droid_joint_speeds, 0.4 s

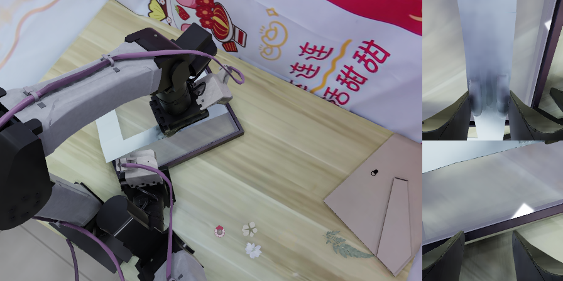R joints 82 105 46 25 35 21, 146 187 42, 66 60 -45, 67 -74 0, 42. L joints -6 91 65 -61 3 27, 251 212 79, 4 -6 -100, -54 -84 3, 32. Camera 103 2 699, 26 17 -95, 55 -83 0

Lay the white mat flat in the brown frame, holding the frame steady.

[0.00, 0.00, 0.00, -0.01, 0.00, 0.00, 0.52, -0.13, -0.01, -0.22, 0.21, -0.01, -0.14, 1.00]
